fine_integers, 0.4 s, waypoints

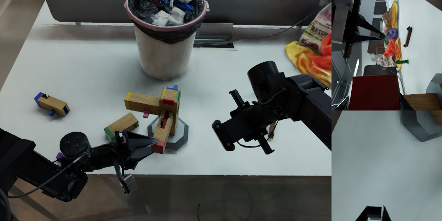R 365 -167 137, 22 22 -95, 83 48 30, 12. L 306 53 134, 31 -95 0, 0 0 -100, 44. Camera -2 12 716, 58 2 -81, 6 -100 2
36483,-16667,13689,14923,26263,4595,1208,30573,5277,13385,-3173,20539,-20470,4379

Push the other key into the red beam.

33165,-13659,15352,18577,25202,7568,0,30574,5333,13388,-3179,20586,-20467,2966
